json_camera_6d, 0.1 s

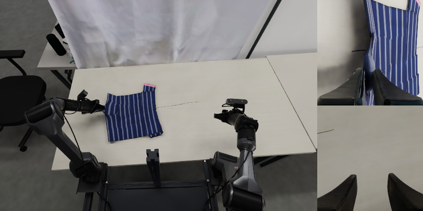R 340 47 853, 10 -10 99, 99 12 -9, 36. L -325 16 1000, 67 11 74, 71 -39 -59, 11. Camera 939, -2 -51 -86
{"right": {"position": [0.340, 0.047, 0.853], "rotation": [0.109, -0.988, -0.113, 0.989, 0.120, -0.088], "gripper": 0.036}, "left": {"position": [-0.325, 0.016, 1.000], "rotation": [-0.222, -0.917, 0.333, 0.710, -0.386, -0.589], "gripper": 0.011}}

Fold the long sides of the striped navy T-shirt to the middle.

{"right": {"position": [0.340, 0.047, 0.853], "rotation": [0.111, -0.987, -0.113, 0.989, 0.121, -0.087], "gripper": 0.036}, "left": {"position": [-0.329, 0.022, 1.008], "rotation": [-0.221, -0.912, 0.346, 0.685, -0.398, -0.610], "gripper": 0.000}}
